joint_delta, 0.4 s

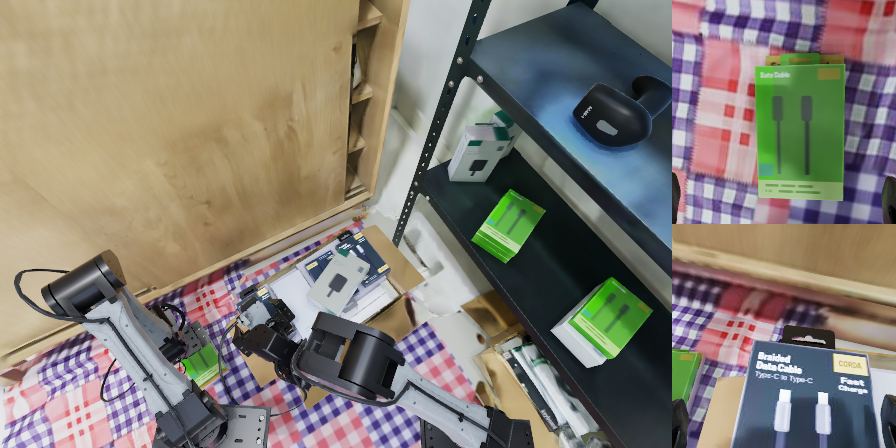R joints 70 150 68 48 24 9, 248 226 286, 64 57 -51, 70 -70 9, 97. L joints 42 147 29 46 -4 4, 180 428 186, 18 25 -95, 64 -76 -8, 98. Camera -8 31 1226, 49 1 -87, 4 -100 2

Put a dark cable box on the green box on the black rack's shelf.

R488526510514493482501 L500500500500500500501
